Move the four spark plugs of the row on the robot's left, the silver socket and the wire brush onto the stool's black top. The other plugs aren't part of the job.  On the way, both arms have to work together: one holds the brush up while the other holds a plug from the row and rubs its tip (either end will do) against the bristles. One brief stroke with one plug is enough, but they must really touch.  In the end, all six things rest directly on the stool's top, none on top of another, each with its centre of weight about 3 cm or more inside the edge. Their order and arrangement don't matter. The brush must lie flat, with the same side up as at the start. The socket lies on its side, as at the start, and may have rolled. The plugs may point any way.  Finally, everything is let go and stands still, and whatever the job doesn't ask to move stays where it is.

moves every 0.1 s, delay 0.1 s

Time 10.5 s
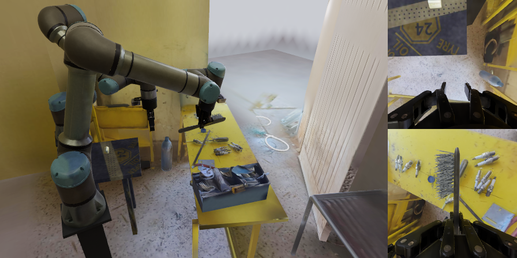C531 R510645509483597520546526415013 L453661536500600500480500598045

L569499534500503500500
L569500534500503500500
L568500534
L568500534500502500500
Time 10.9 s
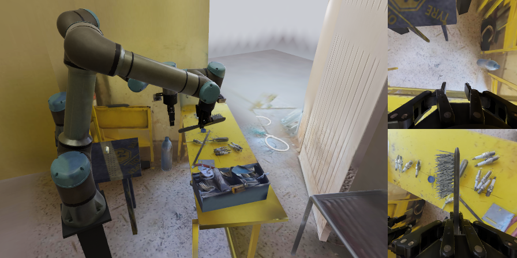C531 R510645509483597520546526415013 L477661549500600500483500599045

L569499534
L569501534
L569502534
L563511532
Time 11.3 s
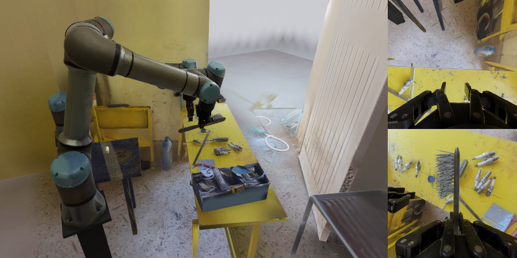C531 R510645509483597520546526415013 L502661561500600500485500599045

L558518530
L540524521
L527522515
L511514507
